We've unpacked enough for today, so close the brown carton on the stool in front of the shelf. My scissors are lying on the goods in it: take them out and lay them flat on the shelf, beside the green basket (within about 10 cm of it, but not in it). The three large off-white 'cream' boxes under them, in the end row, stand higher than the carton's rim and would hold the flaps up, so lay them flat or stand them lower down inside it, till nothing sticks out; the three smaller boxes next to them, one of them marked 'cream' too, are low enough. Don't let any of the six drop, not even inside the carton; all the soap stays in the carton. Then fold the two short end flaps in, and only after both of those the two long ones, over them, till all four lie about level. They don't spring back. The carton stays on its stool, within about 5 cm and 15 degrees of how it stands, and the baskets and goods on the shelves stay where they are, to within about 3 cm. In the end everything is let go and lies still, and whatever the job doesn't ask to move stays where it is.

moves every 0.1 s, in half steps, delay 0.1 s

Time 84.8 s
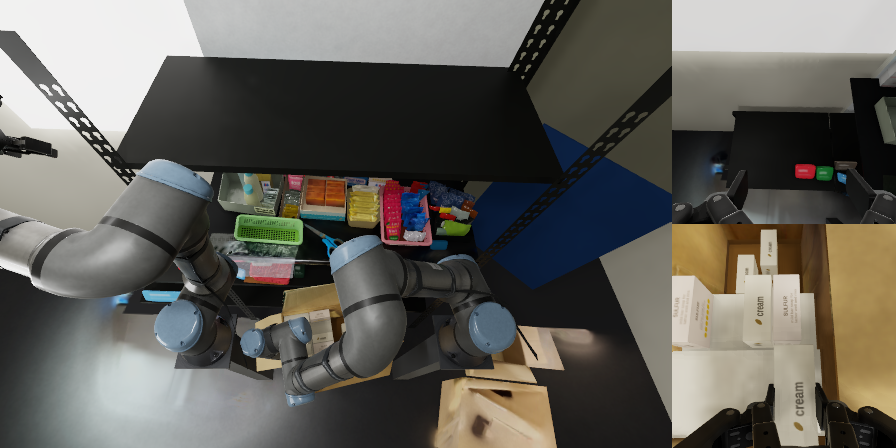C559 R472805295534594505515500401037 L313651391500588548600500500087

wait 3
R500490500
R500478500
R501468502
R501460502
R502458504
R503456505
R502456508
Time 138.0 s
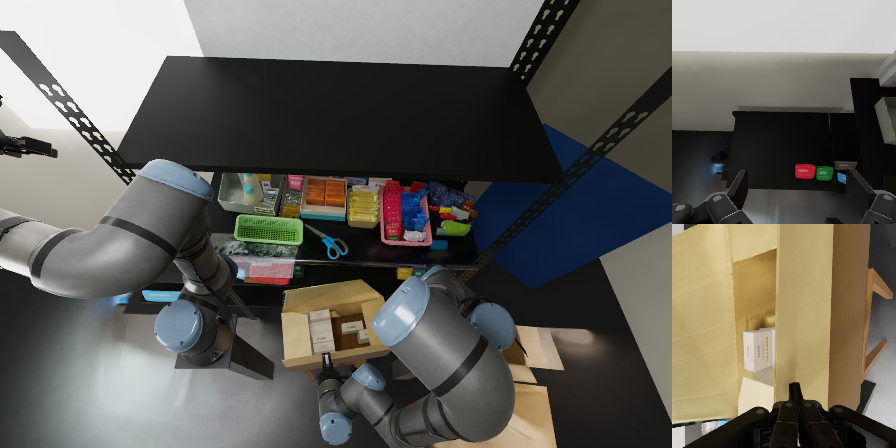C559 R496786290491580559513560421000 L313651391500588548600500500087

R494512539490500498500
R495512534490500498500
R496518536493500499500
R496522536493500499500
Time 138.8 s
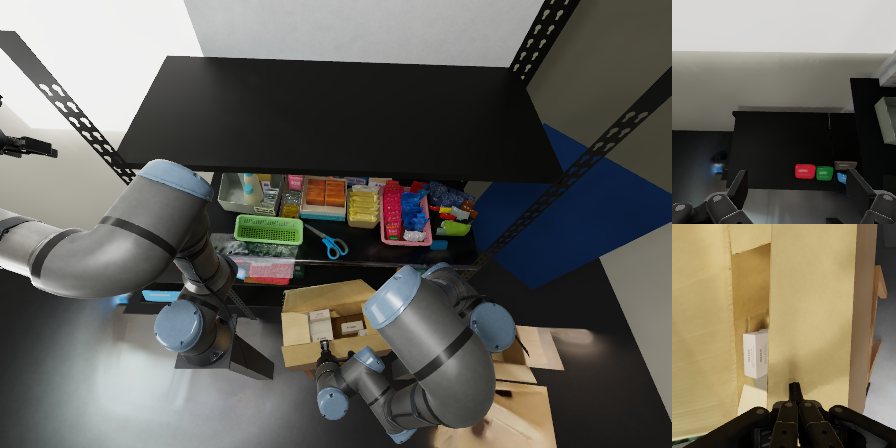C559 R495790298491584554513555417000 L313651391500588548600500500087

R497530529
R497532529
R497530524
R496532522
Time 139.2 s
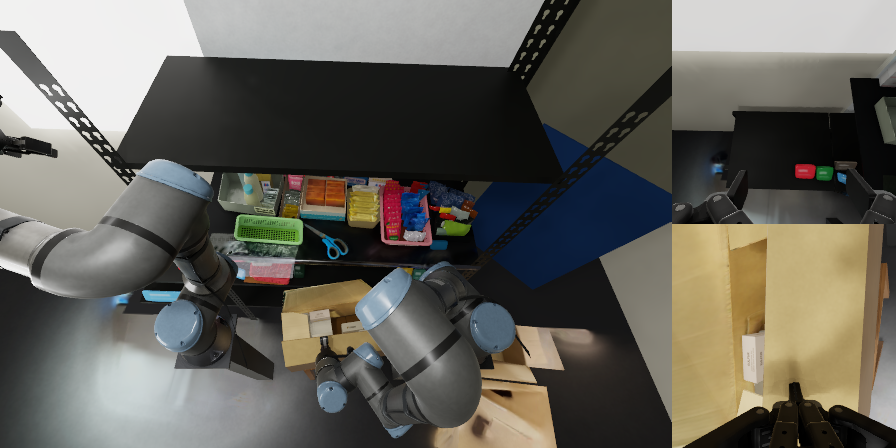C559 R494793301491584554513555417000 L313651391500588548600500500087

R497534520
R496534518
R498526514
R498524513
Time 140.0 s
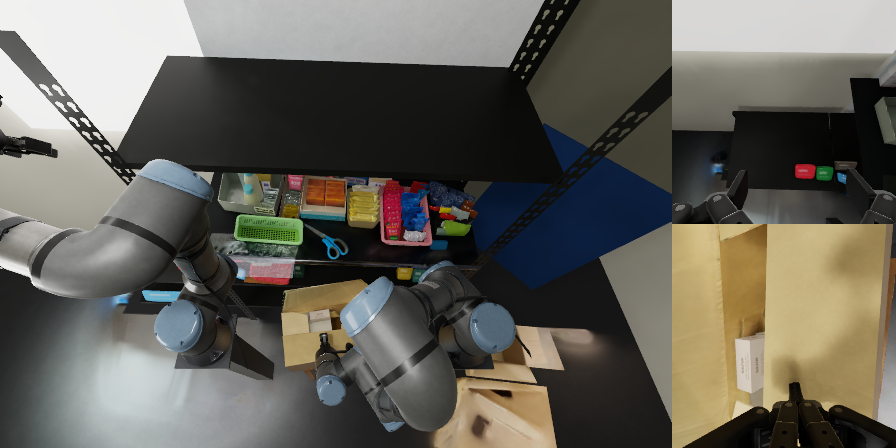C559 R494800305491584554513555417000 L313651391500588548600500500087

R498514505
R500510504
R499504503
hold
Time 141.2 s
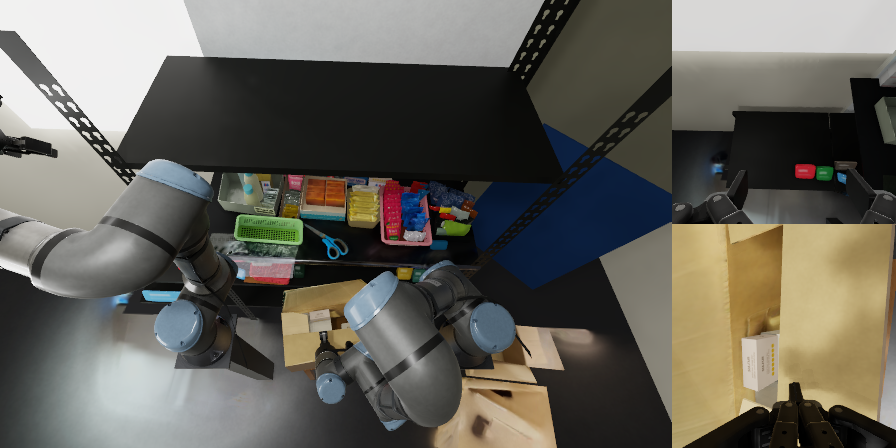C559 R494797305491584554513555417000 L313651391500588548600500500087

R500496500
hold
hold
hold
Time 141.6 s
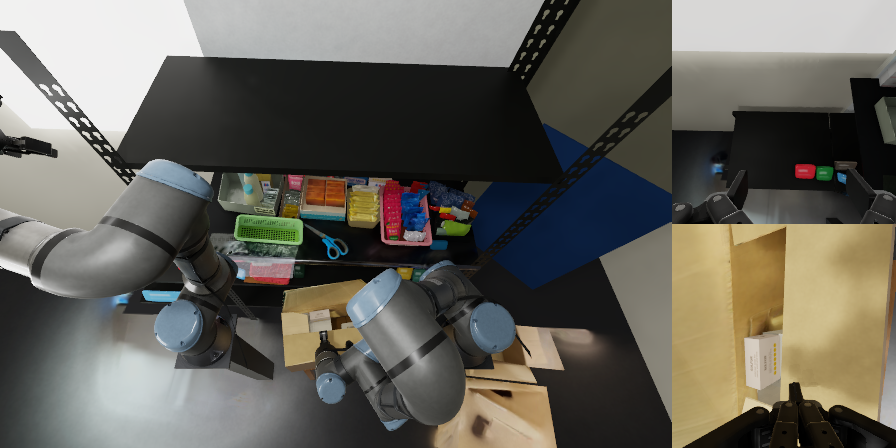C559 R494796305491584554513555417000 L313651391500588548600500500087

hold
R496492518
R486462568497500499500
R480422639
R483380710
R490394684
R508378715
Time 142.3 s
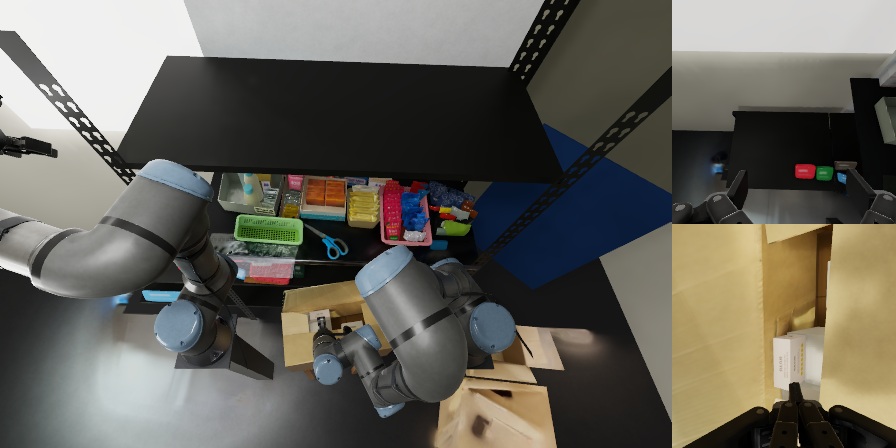C559 R491785325492584553513554417000 L313651391500588548600500500087

R526378714
R531392689503500501500
R528420639
R521450588
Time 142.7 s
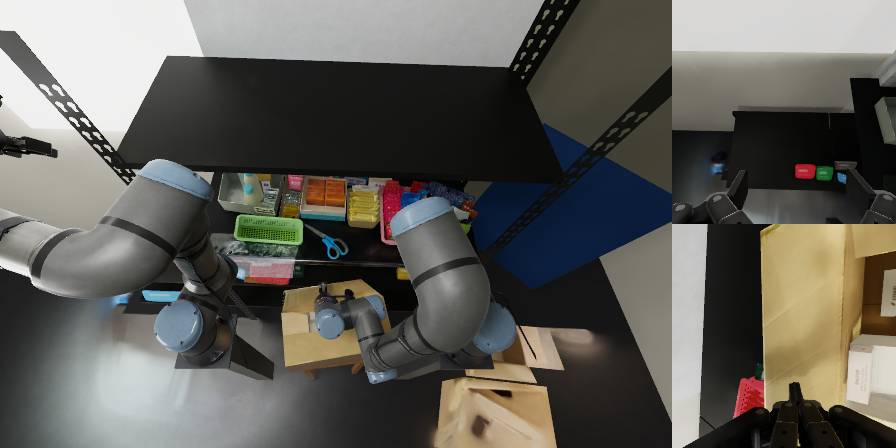C559 R494773346492584553513554417000 L313651391500588548600500500087

R512472548
R505486522
R503494510
R500496504
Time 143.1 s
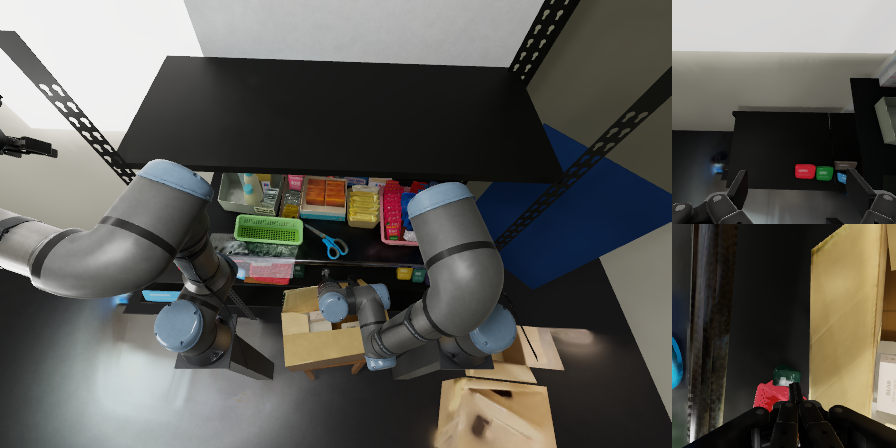C559 R495770352491584554513554417000 L313651391500588548600500500087

hold
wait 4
R497512504
R497520511
R493530517
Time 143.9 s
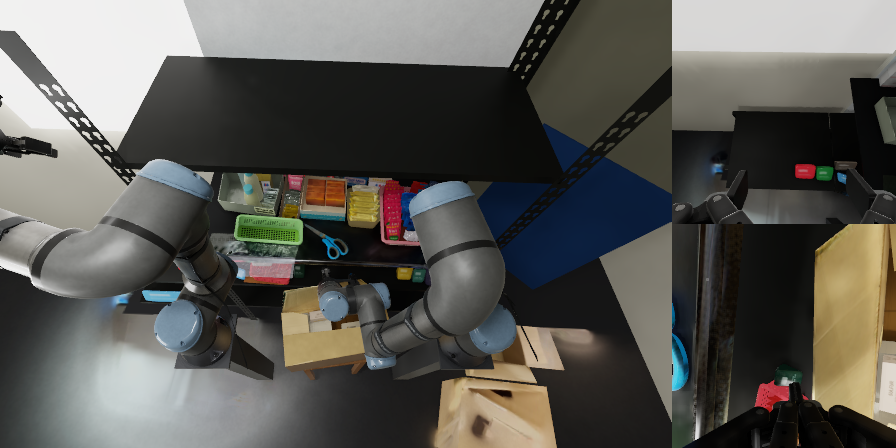C559 R495770352491584554513555417000 L313651391500588548600500500087

R493536522
R492538524
R493540522
R497538511
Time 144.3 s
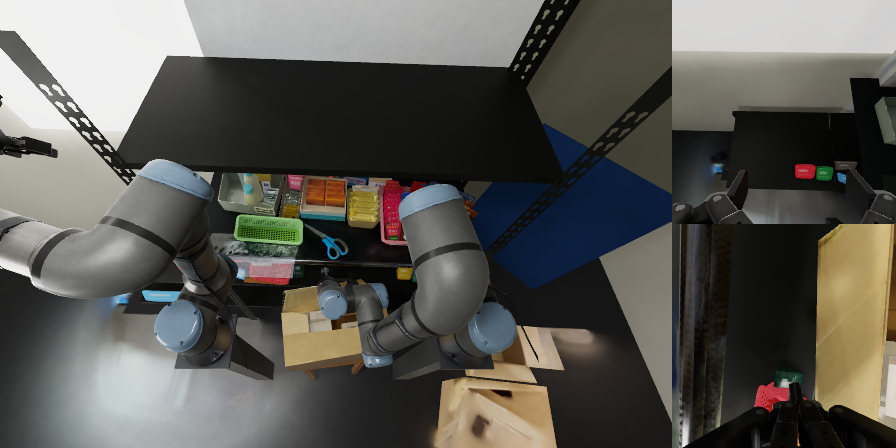C559 R494774355491584554513555417000 L313651391500588548600500500087

R499536498
R502524483
R503514471
R506504463
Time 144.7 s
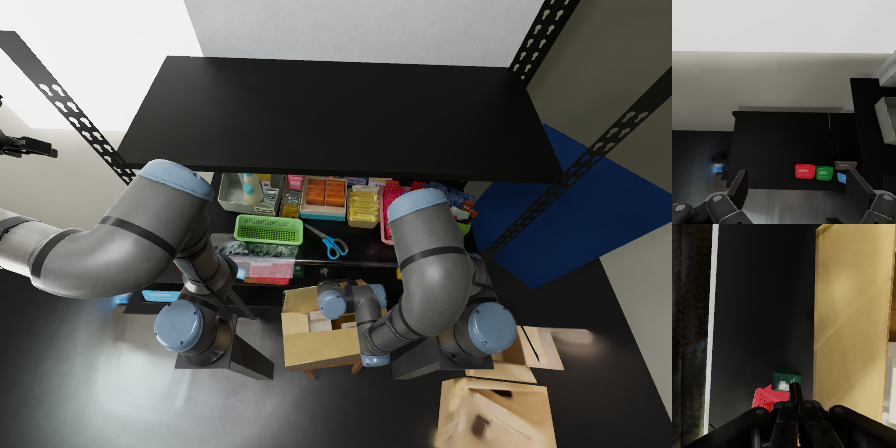C559 R494778354491584554513555417000 L313651391500588548600500500087

R507496458
R509492457
R508490455
R509492452
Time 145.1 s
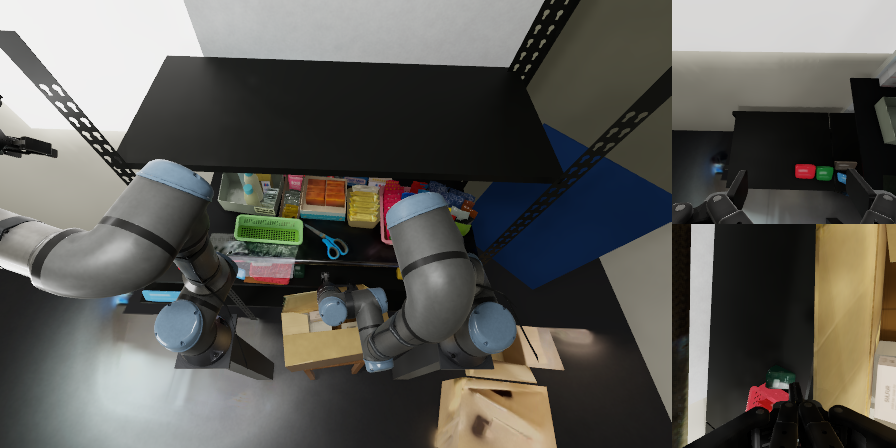C559 R495777349491584554513555417000 L313651391500588548600500500087

R509494452
R509496452
R509496452
R509500452
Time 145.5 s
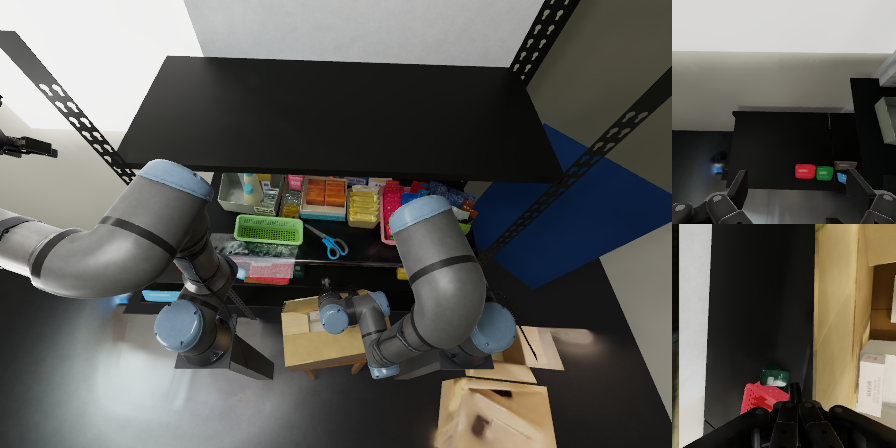C559 R496776344491584554513555417000 L313651391500588548600500500087

R509500452
R509504452
R511506452
R509508452
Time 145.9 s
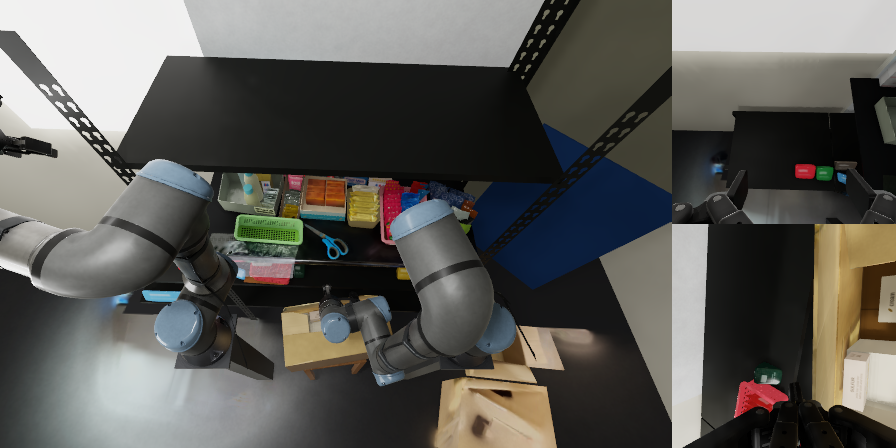C559 R497776338491584554513555417000 L313651391500588548600500500087

R509510452
R509512452
R509514452
R510516454
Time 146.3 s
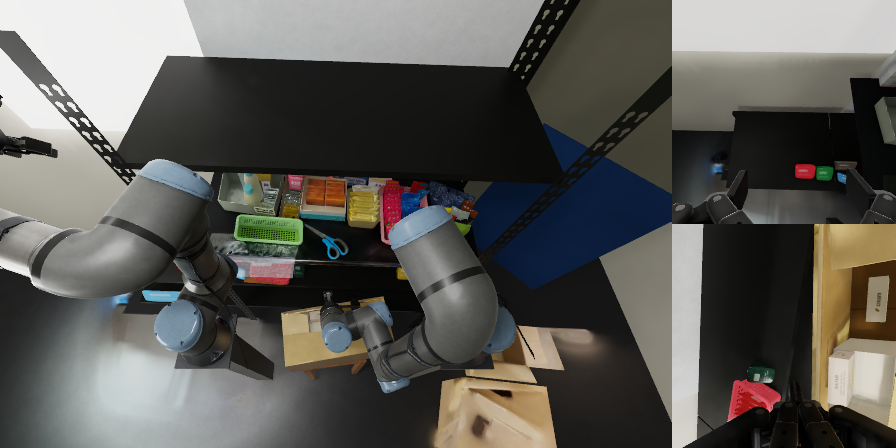C559 R497777332491584554513555417000 L313651391500588548600500500087

R510520454
R509522457
R510526459
R508530464
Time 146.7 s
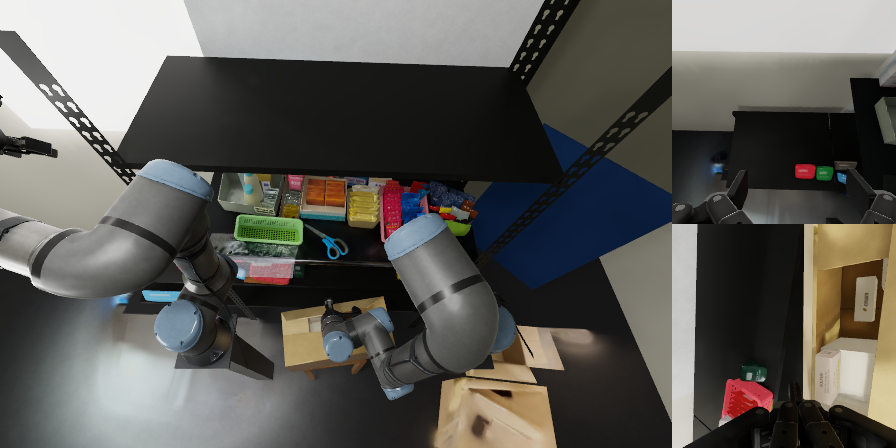C559 R498779327491584554513555417000 L313651391500588548600500500087

R508534469
R508538471
R507542474
R504544478
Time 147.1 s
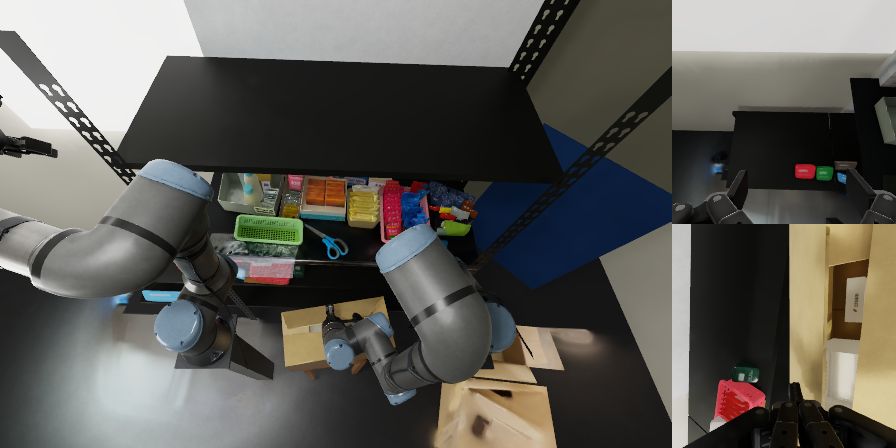C559 R499783323491584554513555417000 L313651391500588548600500500087

R503546480
R502548483
R503548485
R502548487
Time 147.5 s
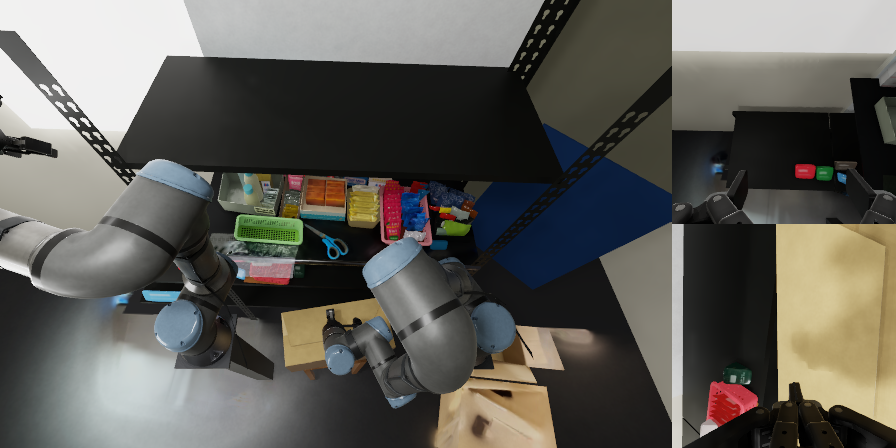C559 R500789321491584554513555417000 L313651391500588548600500500087

R502548487
R502548487
R503548485
R503548485
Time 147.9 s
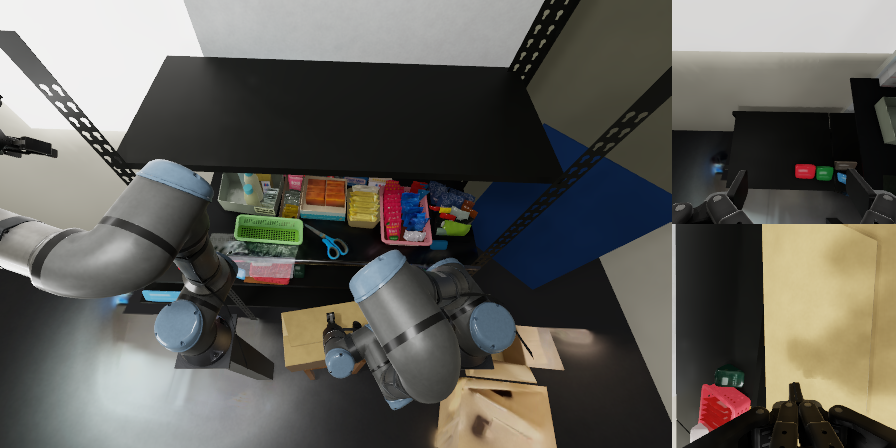C559 R500794320491584554513555417000 L313651391500588548600500500087

R503548485
R503536489
R503526492
R502516495
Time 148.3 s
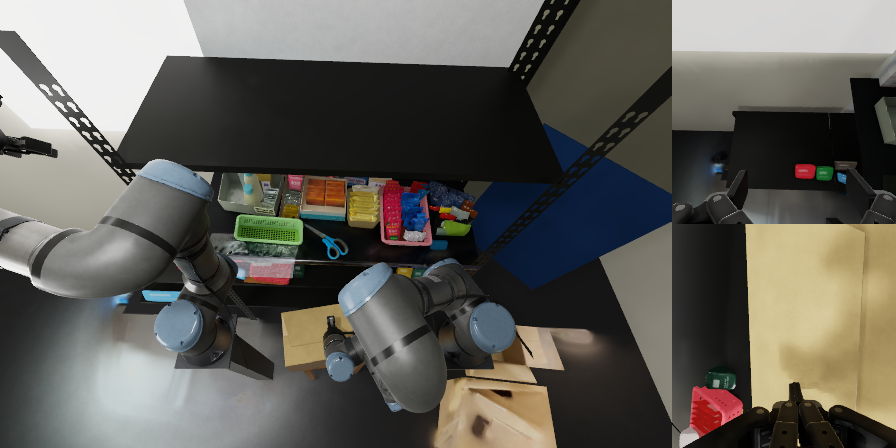C559 R500799318491584554513555417000 L313651391500588548600500500087

R501508497
R501506497
R500492500
R500478500
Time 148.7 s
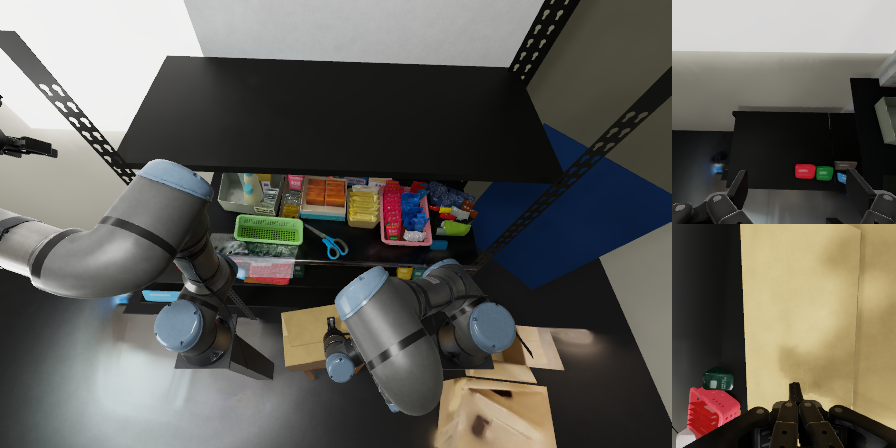C559 R500800318491584554513555417000 L313651391500588548600500500087

R500466500
R500456500
R502452499500500500540
R503450501500500500540
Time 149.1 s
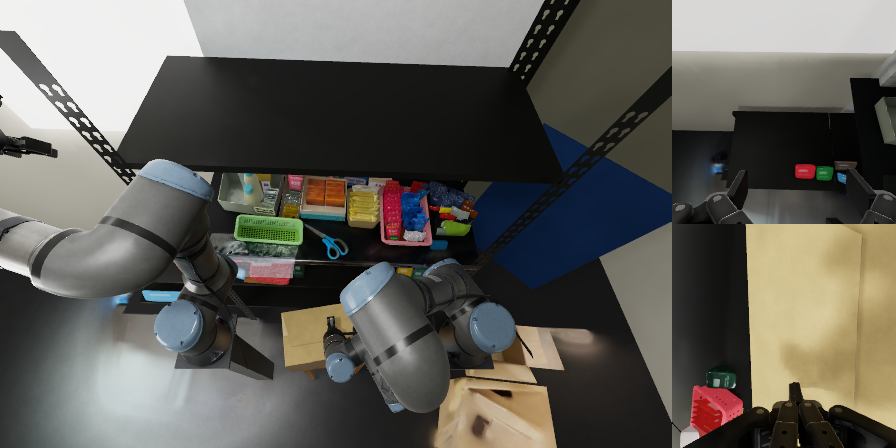C559 R500796318491584554513554417000 L313651391500588548600500500087

R503462501500500500540
R501460502500500500540
R501460502500500500540
R500468500500500500540
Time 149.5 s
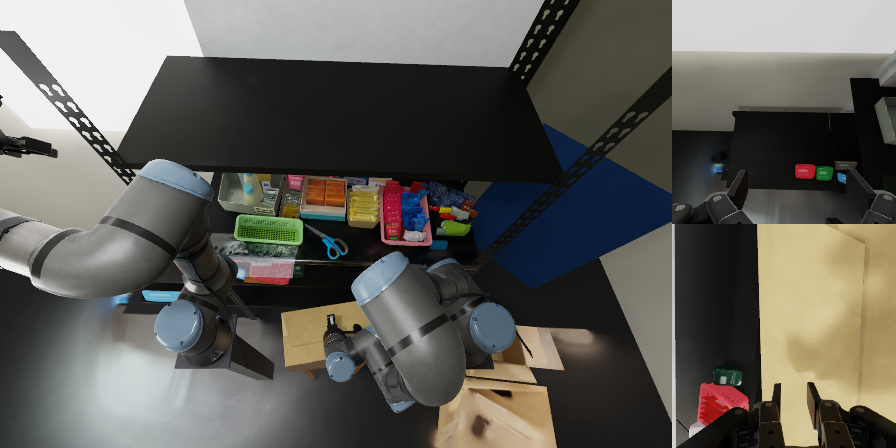C559 R500791318491584554513554417040 L313651391500588548600500500087

R500476500500500500540
R501486502500500500540
R501492502500500500538
R501496502500500500524
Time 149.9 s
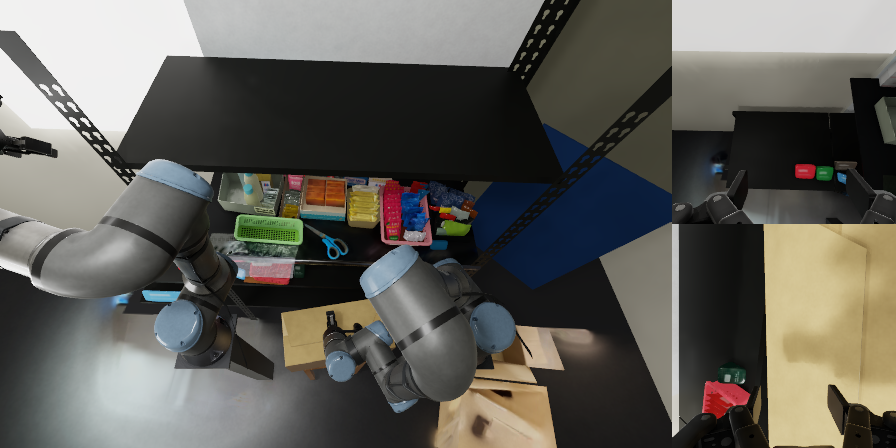C559 R500789318491584554513554417077 L313651391500588548600500500087

R501498502500500500510
R501498502500500500507
hold
hold
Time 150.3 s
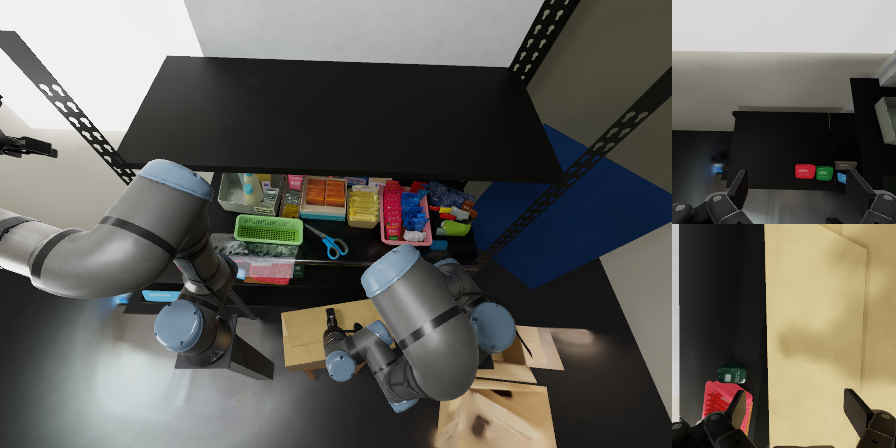C559 R500788318491584554513554417087 L313651391500588548600500500087

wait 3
R496490493495500498500
R491462478481500494500
R481420460466502491500
R476378445450500490500
R477352442443500491500
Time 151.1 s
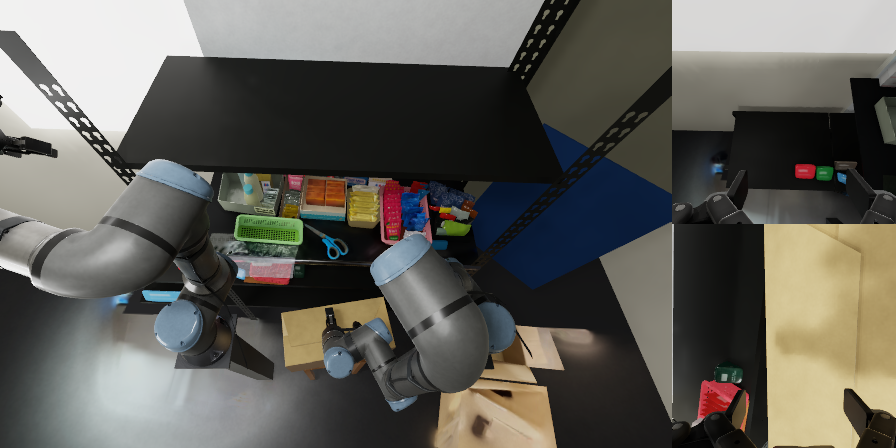C559 R499781314494590543514544411087 L313651391500588548600500500087

R483360450450498495500
R489394465464498496500
R493432479477498499500
R496462488488500499500
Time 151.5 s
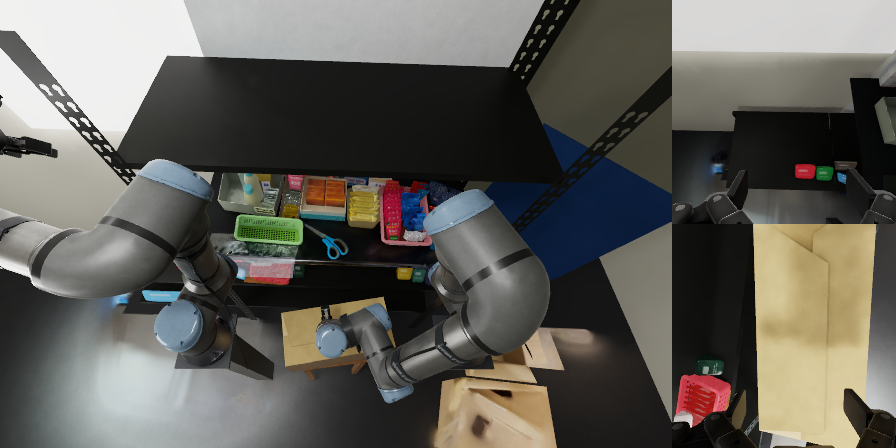C559 R497768310496596528516528405087 L313651391500588548600500500087

R497482495494500501500
R498492496
R498496496
hold
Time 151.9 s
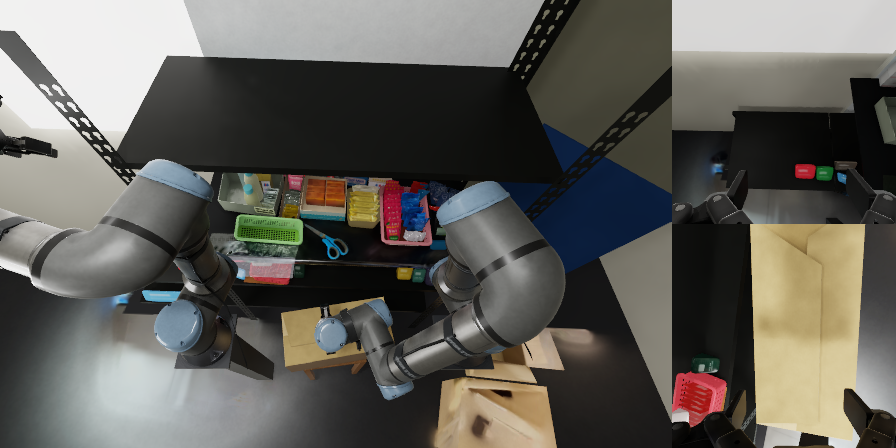C559 R497765309496597526515526405087 L313651391500588548600500500087

hold
hold
hold
hold
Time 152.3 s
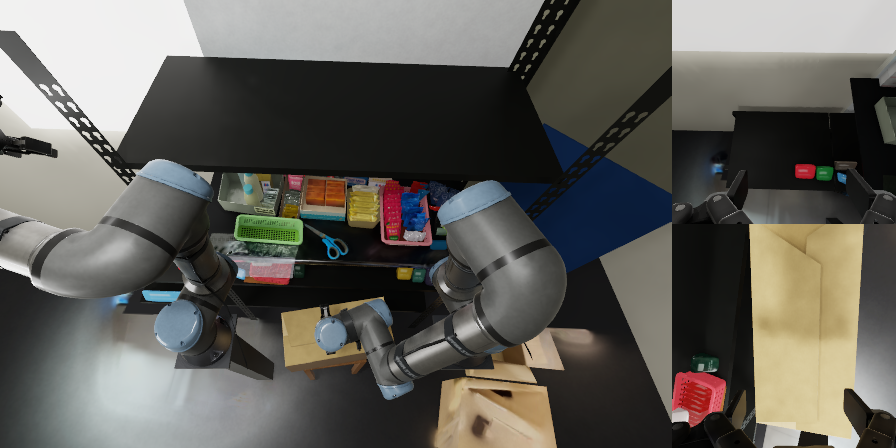C559 R497765309495597525515526405087 L313651391500588548600500500087

hold
hold
hold
hold
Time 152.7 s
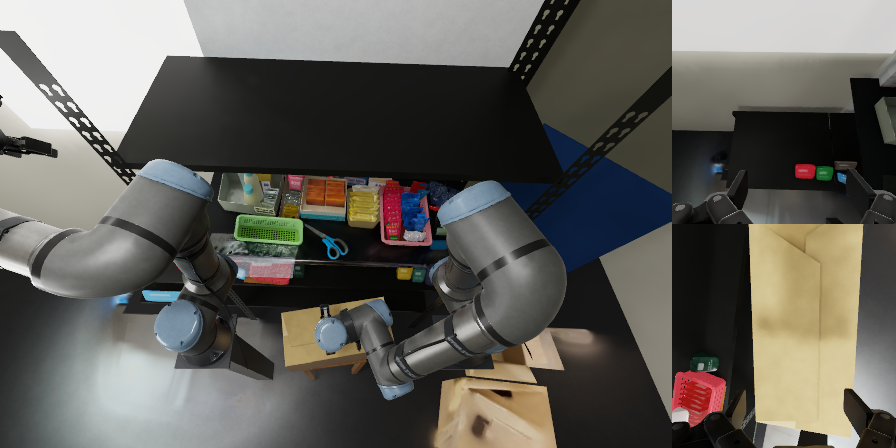C559 R496765309495597525515526405087 L313651391500588548600500500087

hold
hold
hold
hold
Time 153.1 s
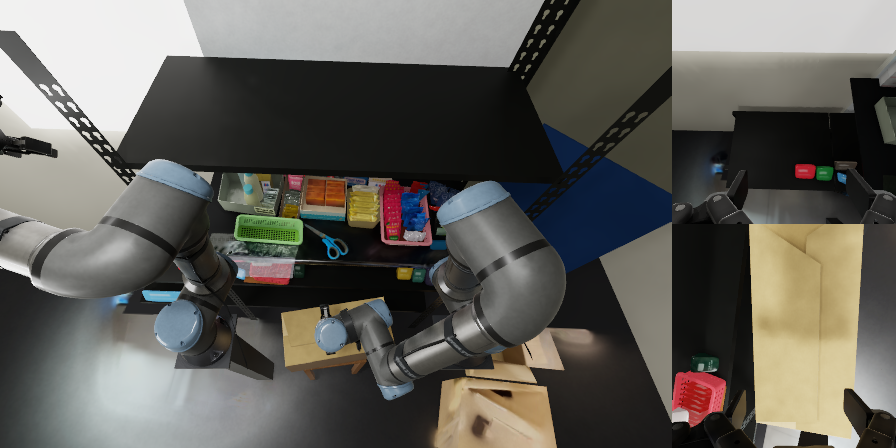C559 R497765309495597526515526405087 L313651391500588548600500500087

done
